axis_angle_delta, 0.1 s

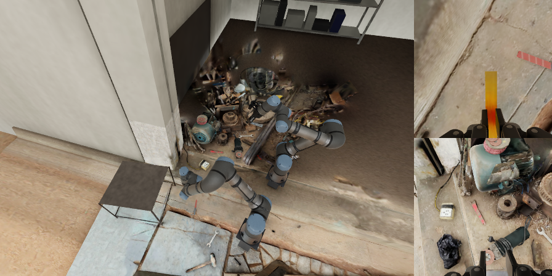R 377 -337 723, 48 1 -88, -2 -100 -2, 26. L 648 186 150, -1 0 -100, -73 68 1, 12. Camera 35 817 1882, 34 -55 -76, -85 -53 0

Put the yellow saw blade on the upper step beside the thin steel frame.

right gripper: 2.6
left position: 1.8 -10.2 4.7; rotation: 0.00 0.00 -1.00 12.1; gripper: 0.0
